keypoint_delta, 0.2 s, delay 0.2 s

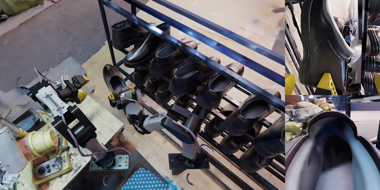R -127 735 480, -44 -2 90, 90 8 44, 90. L -289 669 465, 66 36 66, 34 -93 16, 94. Camera 934, -1 85 53, 100 1 0

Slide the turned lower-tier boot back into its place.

R482474497560485534491480485 L500494488496494507494502506
